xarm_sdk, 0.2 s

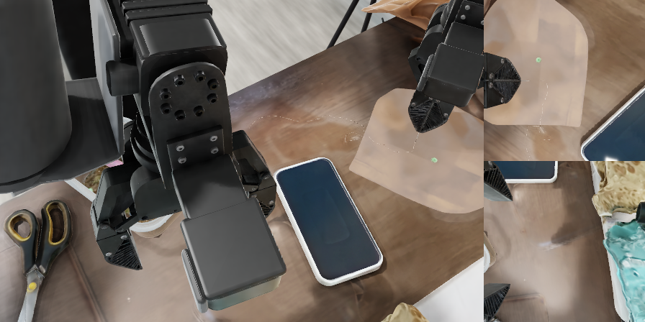R 388 -105 122, 0 0 -100, -22 -98 0, 98. L 357 252 39, 0 0 -100, -85 -53 0, 1. Camera 589 -174 550, -49 31 -82, 54 84 0
right.set_servo_cartesian([388.3, -104.7, 122.2, 179.9, 0.0, -12.5])
right.set_gripper_position(768)
left.set_servo_cartesian([357.5, 252.1, 38.6, 179.7, 0.0, -58.1])
left.set_gripper_position(6)

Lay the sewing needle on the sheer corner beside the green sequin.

right.set_servo_cartesian([387.5, -103.9, 123.1, 180.0, 0.1, -12.5])
right.set_gripper_position(767)
left.set_servo_cartesian([367.8, 256.7, 23.6, 179.8, 0.2, -58.2])
left.set_gripper_position(0)
